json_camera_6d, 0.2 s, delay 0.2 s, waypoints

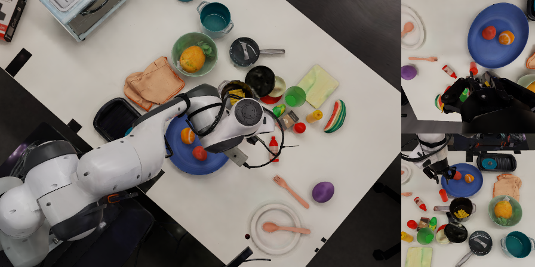R 124 -7 1261, 2 14 99, -74 -66 11, 41. Camera 1410, 0 -12 -99
{"arm": {"position": [0.124, -0.007, 1.261], "rotation": [-0.671, 0.736, -0.087, -0.741, -0.662, 0.111], "gripper": 0.041}}

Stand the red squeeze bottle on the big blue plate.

{"arm": {"position": [0.139, -0.010, 1.263], "rotation": [-0.657, 0.749, -0.087, -0.754, -0.653, 0.076], "gripper": 0.041}}
